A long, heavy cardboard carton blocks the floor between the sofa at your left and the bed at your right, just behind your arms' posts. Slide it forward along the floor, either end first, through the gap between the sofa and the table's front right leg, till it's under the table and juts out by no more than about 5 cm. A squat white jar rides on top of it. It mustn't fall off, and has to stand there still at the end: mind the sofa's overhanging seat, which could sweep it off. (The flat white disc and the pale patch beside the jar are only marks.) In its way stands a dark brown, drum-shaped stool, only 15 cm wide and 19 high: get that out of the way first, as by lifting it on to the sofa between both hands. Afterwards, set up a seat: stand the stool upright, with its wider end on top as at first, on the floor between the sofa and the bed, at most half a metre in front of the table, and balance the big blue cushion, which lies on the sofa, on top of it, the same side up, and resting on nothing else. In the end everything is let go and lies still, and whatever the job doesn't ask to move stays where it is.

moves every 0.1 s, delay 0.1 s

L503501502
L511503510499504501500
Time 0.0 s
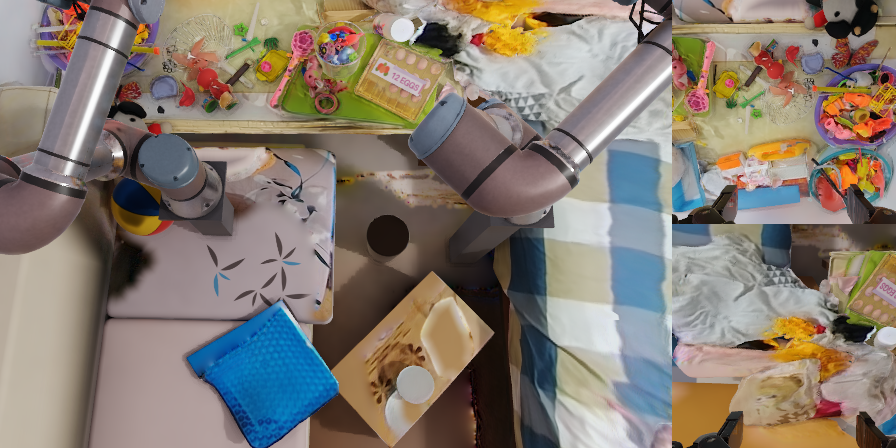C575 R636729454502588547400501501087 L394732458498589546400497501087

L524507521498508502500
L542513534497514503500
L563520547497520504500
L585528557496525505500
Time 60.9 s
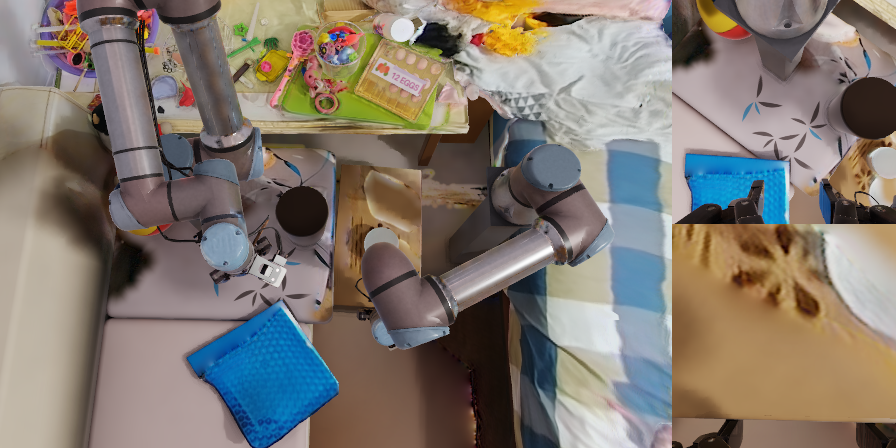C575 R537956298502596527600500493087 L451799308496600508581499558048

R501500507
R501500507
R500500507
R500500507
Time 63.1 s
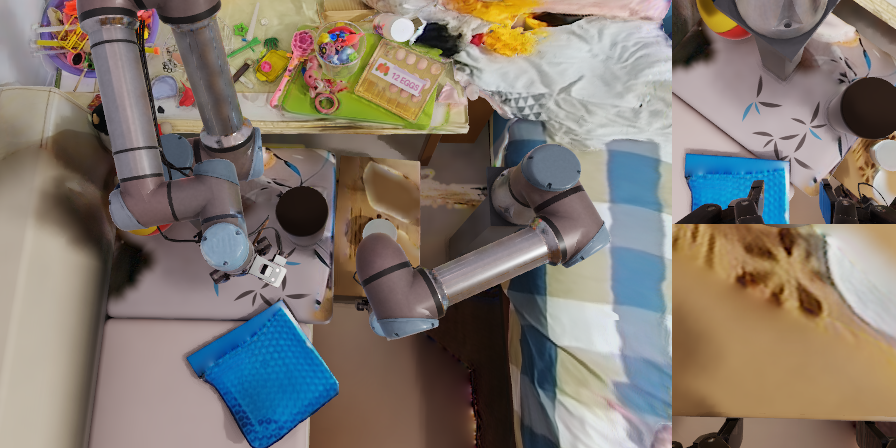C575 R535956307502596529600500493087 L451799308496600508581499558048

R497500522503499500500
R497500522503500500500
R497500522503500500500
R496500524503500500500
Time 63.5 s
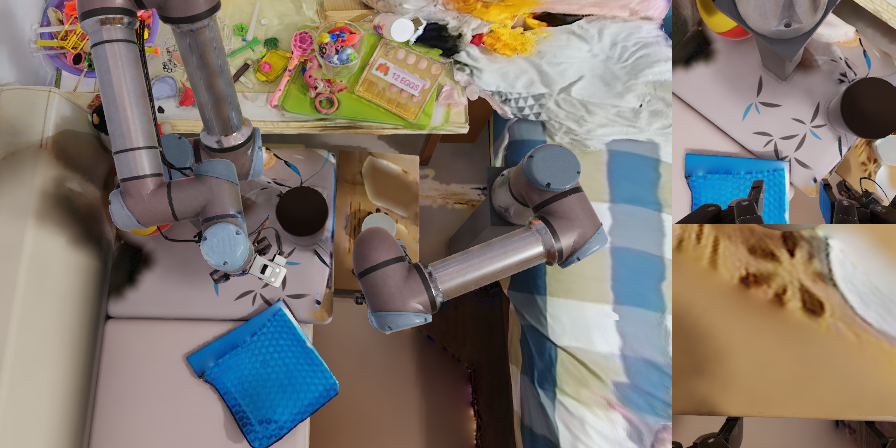C575 R534956312502595531600500493087 L451799308496600508581499558048

R496500526503500500500
R496500527503500500500
R496499527503500500500
R496499527503500500500
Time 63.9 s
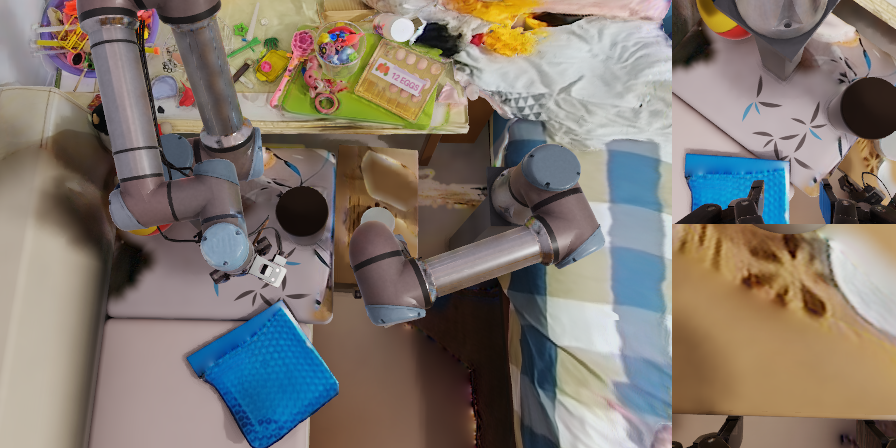C575 R533956318502594533600500493087 L451799308496600508581499558048

R496499527503499500500
R497499522
R498500522
R498500522503500499500
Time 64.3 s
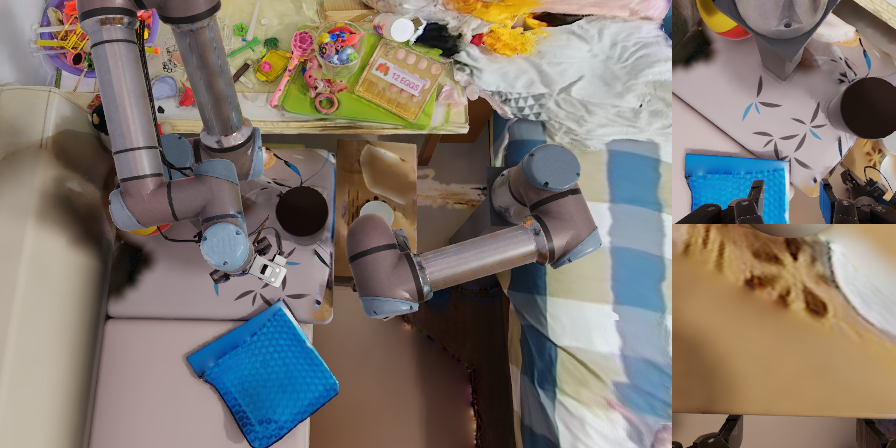C575 R532956324502594535600500494087 L451799308496600508581499558048

R499500524
R499500526503500499500
R499499527503500500500
R499499527503500500500
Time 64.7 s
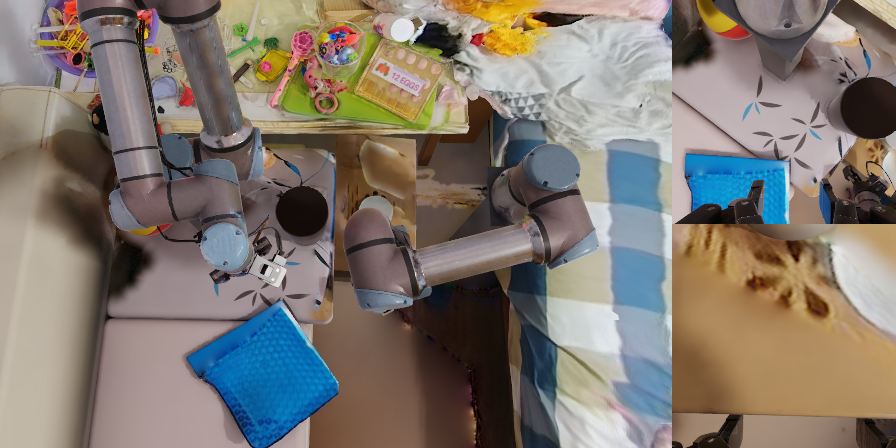C575 R532956329502593536600500494087 L451799308496600508581499558048

R499499527503499500500
R499499527503499500500
R499499522
R500500522
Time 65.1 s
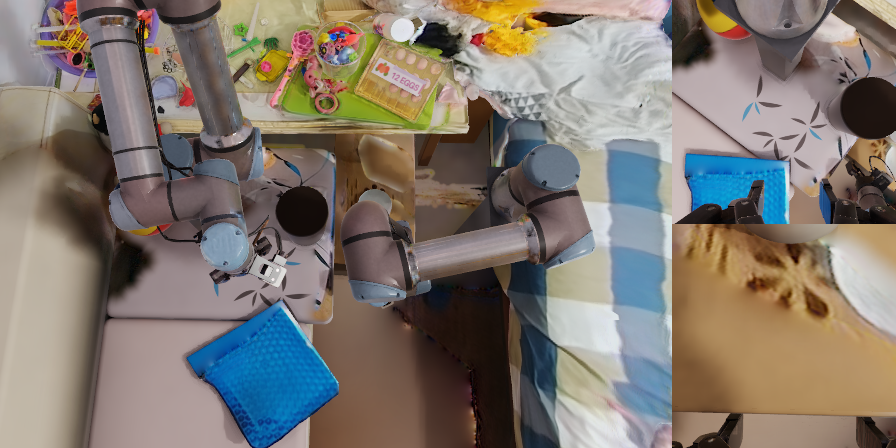C575 R531956335502593538600500495087 L451799308496600508581499558048

R501500523503500500500
R502500524503500500500
R502499526503500500500
R503499527503500500500
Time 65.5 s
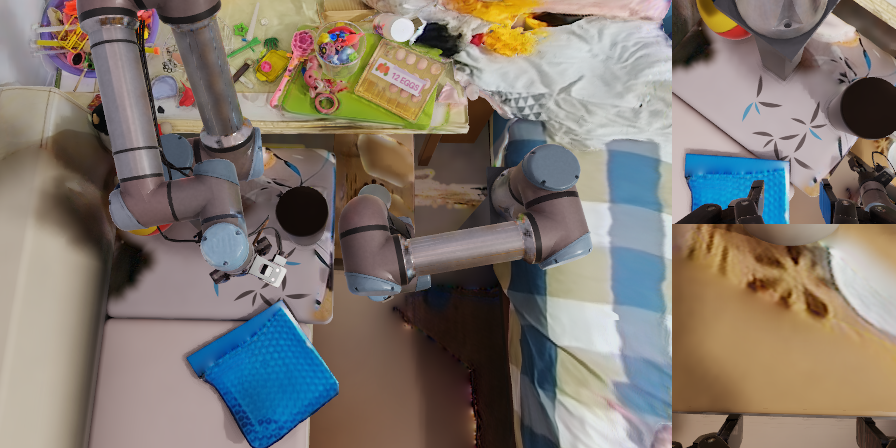C575 R531956339502592539600500495088 L451799308496600508581499558048

R503499527503499500500
R503499527503499500500
R503499527503499500500
R502499522
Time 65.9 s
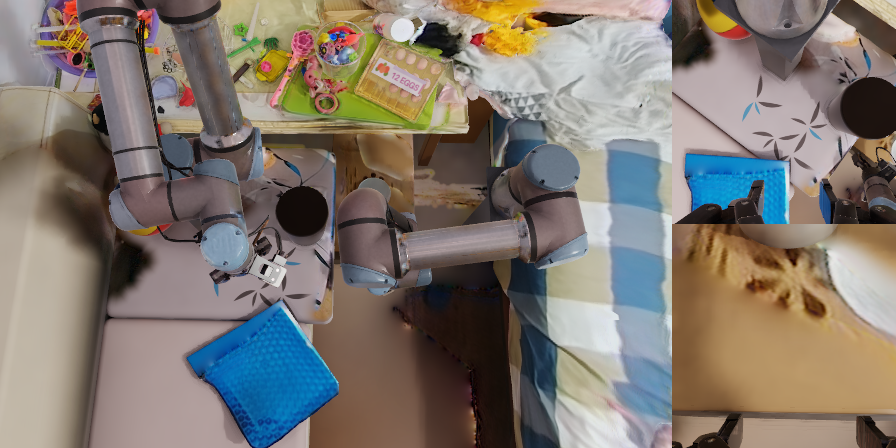C575 R532956345502591541600500496088 L451799308496600508581499558048

R503499522
R503499522503500500500
R503499524503500500500
R504499525503500500500
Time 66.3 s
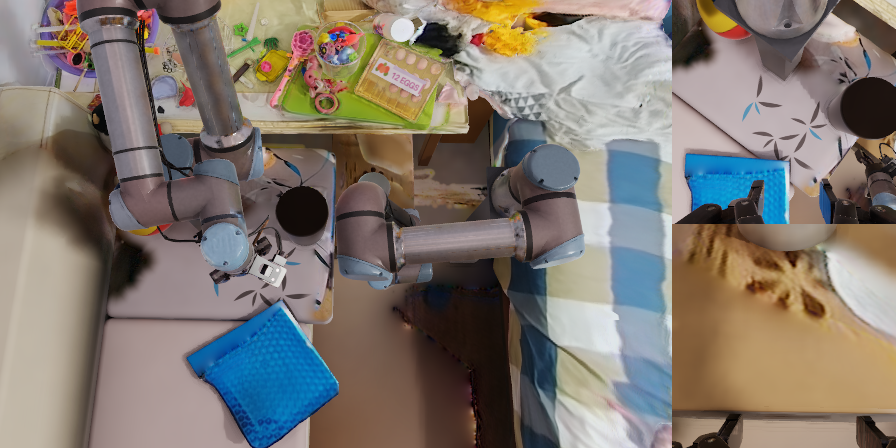C575 R533956350502591542600500496088 L451799308496600508581499558048

R504499526503500500500
R504499527503499500500
R504500527503499500500
R504500527503499500500
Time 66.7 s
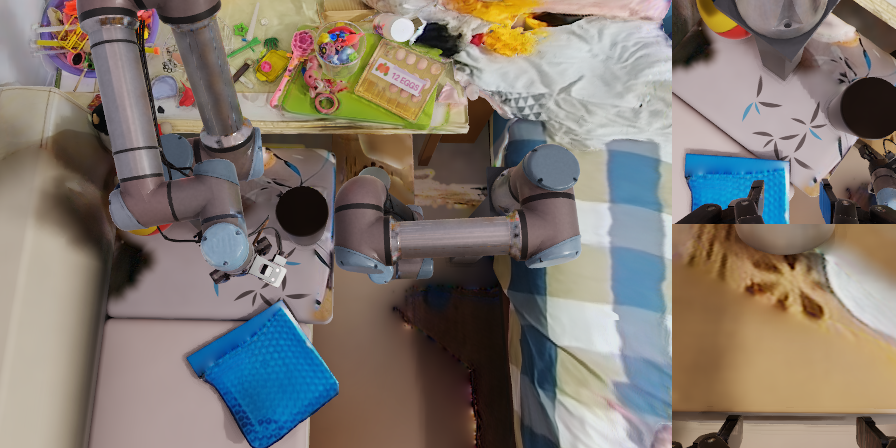C575 R533956356501590544600500496088 L451799308496600508581499558048

R503499522
R502499522503500500500
R502499522
R502499524503500500500
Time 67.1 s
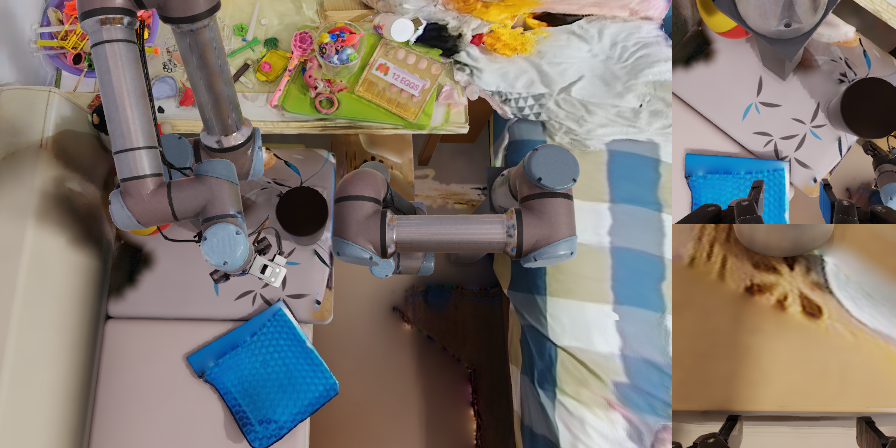C575 R534956361501589546600500497088 L451799308496600508581499558048

R502499525503500500500
R502499526503500500500
R502499527503500500500
R502499527503500500500
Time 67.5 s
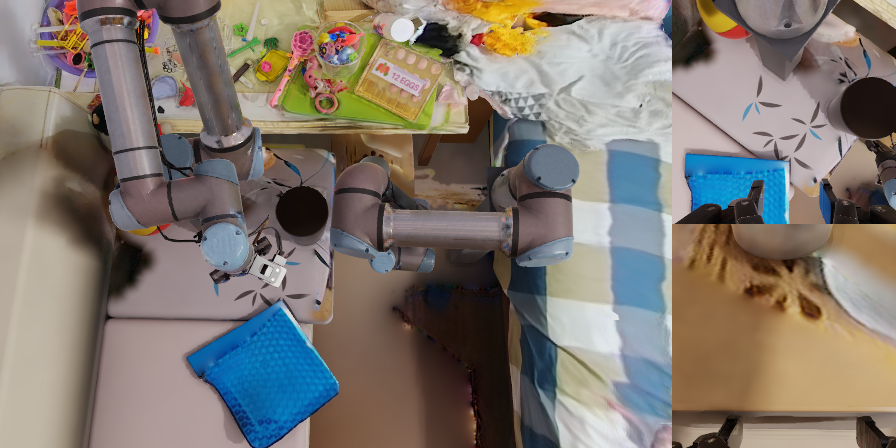C575 R535956367501588547600500497088 L451799308496600508581499558048

R501499527503500500500
R501499522
R501499522
R501499522503500500500
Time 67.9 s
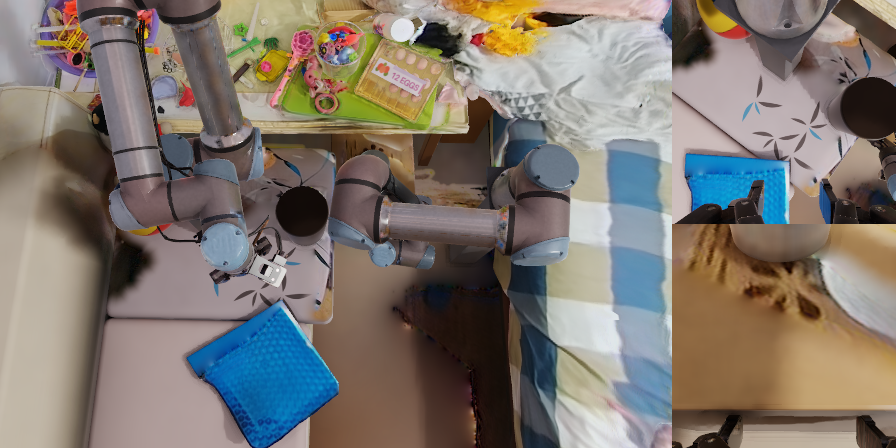C575 R535956373501587549600500498088 L451799308496600508581499558048

R501499524
R500499525503501500500
R500499526503501500500
R500499527503501500500
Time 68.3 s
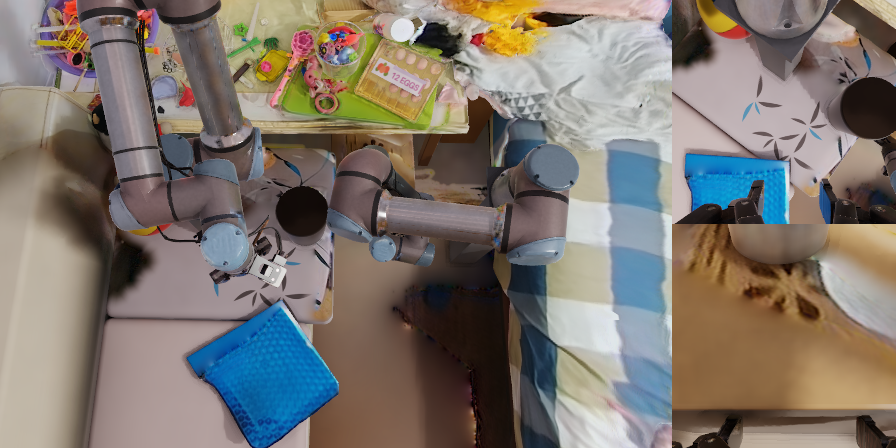C575 R536956378501586550600500498088 L451799308496600508581499558048

R500499527503500500500
R500499527503500500500
R500499522
R500499522
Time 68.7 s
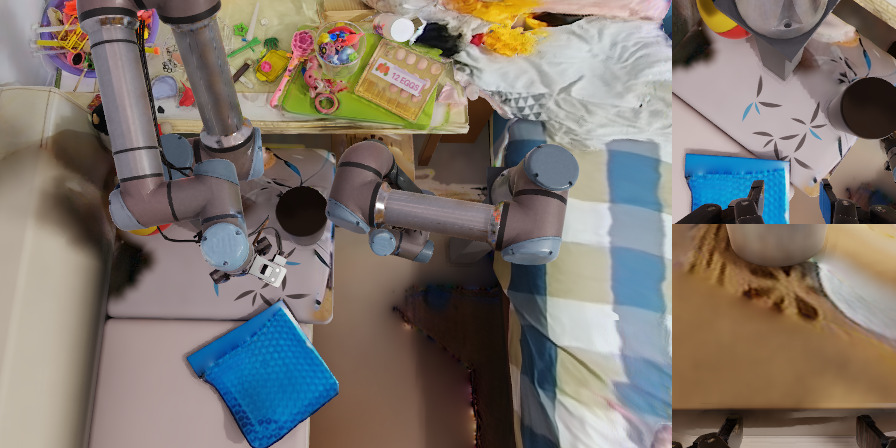C575 R536956384502585552600499498088 L451799308496600508581499558048

R500499523503500500500
R500499524503500501500
R499499526503501501500
R499499526503501501500
